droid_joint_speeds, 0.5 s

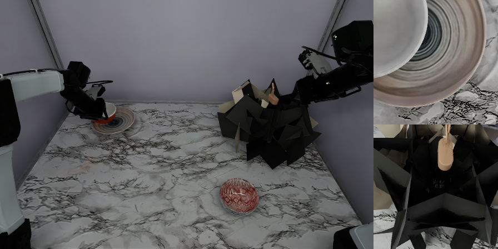R joints 10 79 90 -60 -2 -4, 350 -338 310, 64 14 -75, 24 -97 2, 56. L joints -5 116 95 -45 10 0, 479 327 117, 39 -21 -90, -16 -98 15, 38. Camera -184 -2 647, 76 -1 -65, 0 -100 1

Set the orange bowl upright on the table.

[0.00, 0.00, 0.00, 0.00, 0.00, 0.00, 0.40, 0.29, 0.21, 0.28, 0.10, 0.01, -0.03, 0.59]
